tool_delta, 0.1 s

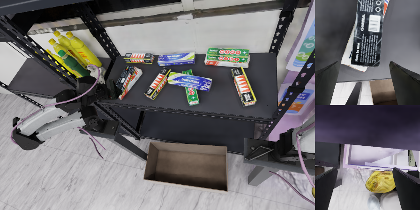R 523 510 208, 21 54 81, 97 -3 -24, 87. L -439 644 529, 28 54 79, 94 -2 -33, 79. Camera 732, -26 82 51, 95 30 0

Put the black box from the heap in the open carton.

R500500500 L487501514498497503499
